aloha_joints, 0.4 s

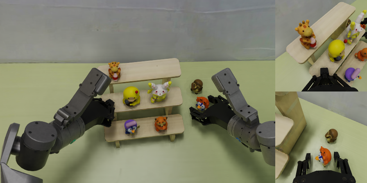R joints 11 22 -29 -80 19 31 9, 520 -115 32, 66 39 -64, 51 -86 0, 55. L joints -5 21 13 -97 -2 40 -34, 499 123 108, 61 -51 -61, -65 -76 -1, 0. Camera 121 75 905, 46 -2 -89, -4 -100 0
[-0.088, 0.363, 0.219, -1.685, -0.028, 0.694, -0.594, 0.00, 0.191, 0.379, -0.503, -1.392, 0.323, 0.533, 0.162, 0.75]

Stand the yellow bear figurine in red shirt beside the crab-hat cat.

[-0.086, 0.365, 0.220, -1.681, -0.027, 0.700, -0.595, 0.00, 0.180, 0.429, -0.473, -1.542, 0.350, 0.650, 0.172, 0.76]
